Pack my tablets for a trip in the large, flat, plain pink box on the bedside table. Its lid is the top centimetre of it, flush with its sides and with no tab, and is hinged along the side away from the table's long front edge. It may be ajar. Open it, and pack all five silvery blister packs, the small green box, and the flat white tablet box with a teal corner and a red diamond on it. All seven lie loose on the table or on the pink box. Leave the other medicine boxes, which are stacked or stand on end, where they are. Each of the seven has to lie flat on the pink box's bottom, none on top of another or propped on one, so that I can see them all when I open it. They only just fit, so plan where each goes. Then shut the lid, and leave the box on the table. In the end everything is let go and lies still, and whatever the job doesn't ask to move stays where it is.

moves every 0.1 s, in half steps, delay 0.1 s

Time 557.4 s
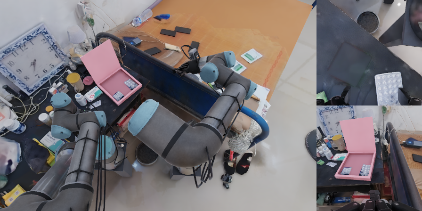C562 R522698406430564530552518583001 L388750335499600497509497400082

L468502442507480498500
L482502468504490499500
L491502484
L496502492
L499502496
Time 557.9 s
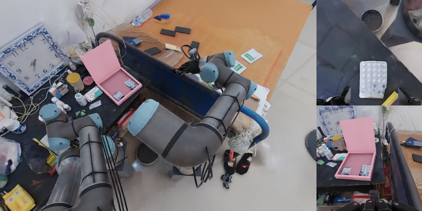C562 R522698406430564530552518583001 L384750328500600500517500402082

hold
hold
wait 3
L501512503
L501524503
L501550503
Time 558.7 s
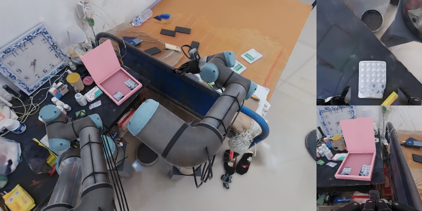C562 R522698406430564530552518583001 L384751327499600500517500402082

L503572503
L501576503
L502572501
L500556500
L501542498
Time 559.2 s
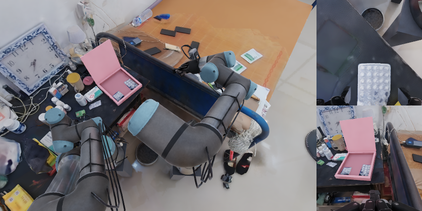C562 R522698406430564530552518583001 L385761328499600500517500402082

L500526500
L500514500
L500508500
hold
hold
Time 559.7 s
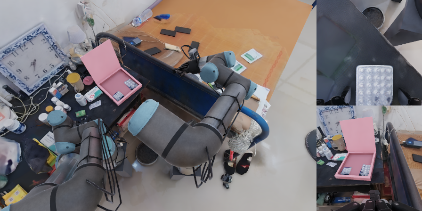C562 R522698406430564530552518583001 L385764328499600500517500402082

hold
hold
hold
L500498500500500500460
L500498500500500500460
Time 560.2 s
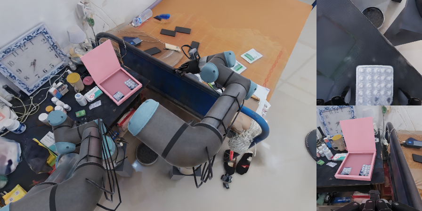C562 R522698406430564530552518583001 L385764328500600500517500402082

L500498500500500500460
hold
L500496500500500500460
L499496502500500500460
L499498502500500500460
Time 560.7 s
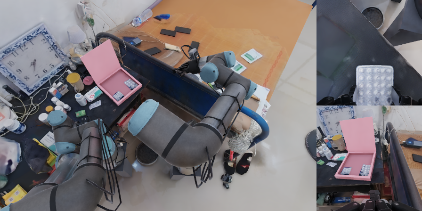C562 R522698406430564530552518583001 L385764327500600500517500402064

L499498502500500500460
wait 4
L501474498
L501448498
L513424528503506499490
L526410558504512499490
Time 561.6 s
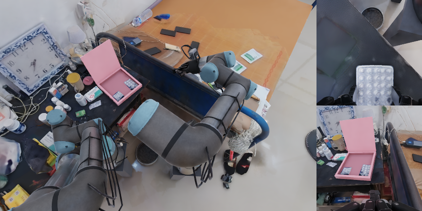C562 R522698406430564530552518583001 L385760328500600500517500402064

L545424601507524498490
L560444636510532497490
L573466664512540496490
L584482683515544495490
L588490695515546495490
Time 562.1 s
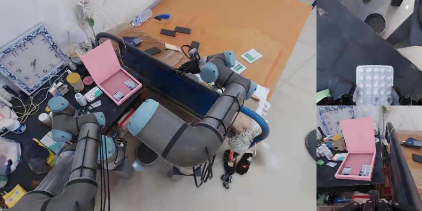C562 R522698406430564530552518583001 L391751343501600504505504400064

L592496700515548495490
L594498703515548495490
L595500704515550495490
L595500706515550495490
L595500706515550495490
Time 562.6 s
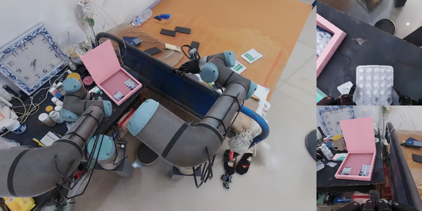C562 R522698406430564530552518583001 L404750373505599510481511403064

L595500706517550495490
L593500705517550495490
L593502705517548495490
L593502705517548495490
L593502705515548495490
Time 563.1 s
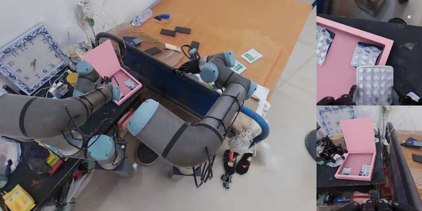C562 R522698406430564530552518583001 L419750407512598517455520413064

L593500705515550495490
L583500680512544496490
L570500654511538498490
L549500607509526499490
L532500566504516499490
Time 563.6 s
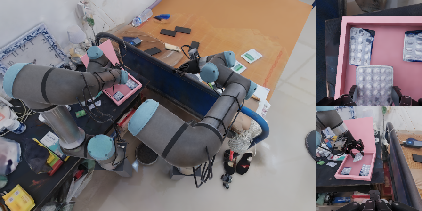C562 R522698406430564530552518583001 L431750433518596520438526426064

L517500536503508499490
L509500518
L504500508
L503500503
hold
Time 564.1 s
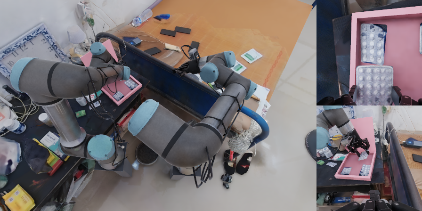C562 R522698406430564530552518583001 L434750439519596520435528430064

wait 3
L498508506
L496516511
L495532520
L494544528
L498550525
